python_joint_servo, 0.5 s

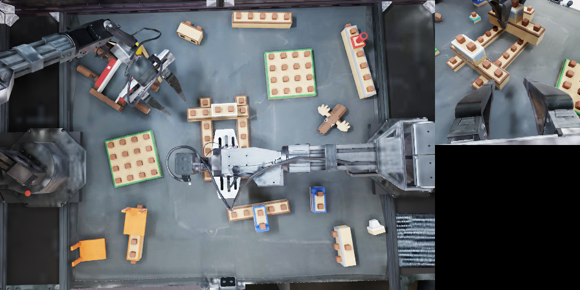R joints -1 25 -4 1 66 0, -5 -5 61, -2 2 -100, -100 0 2, 31. L joints 53 19 29 -64 75 134, 145 121 87, -65 -60 -48, -69 73 2, 43. Camera -8 15 856, 7 1 -100, -3 -100 -1
right.servo_j([-0.016, 0.444, -0.063, 0.022, 1.148, 0.002])
right.gripper.move(0.031)
left.servo_j([0.929, 0.324, 0.501, -1.114, 1.307, 2.344])
left.gripper.move(0.043)

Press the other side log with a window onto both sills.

right.servo_j([-0.027, 0.450, -0.043, 0.023, 1.135, -0.010])
right.gripper.move(0.000)
left.gripper.move(0.045)
